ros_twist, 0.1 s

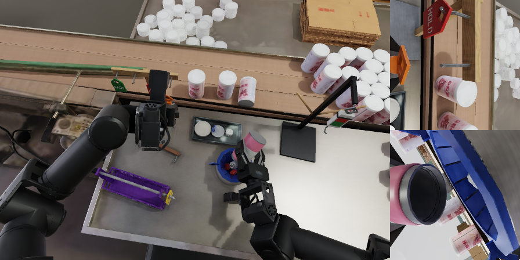R 433 -102 124, 98 12 -14, -3 86 50, 63. L 512 175 175, 69 -1 -73, 0 -100 0, 18. Camera 156 37 785, 42 6 -90, 14 -99 0

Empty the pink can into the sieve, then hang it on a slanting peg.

right_twist: {linear: {x: -0.014, y: -0.008, z: 0.089}, angular: {x: 0.00, y: 0.00, z: 0.00}}
right_gripper: {position: 0.022}
left_twist: {linear: {x: 0.000, y: 0.000, z: 0.000}, angular: {x: 0.00, y: 0.00, z: 0.00}}
left_gripper: {position: 0.000}
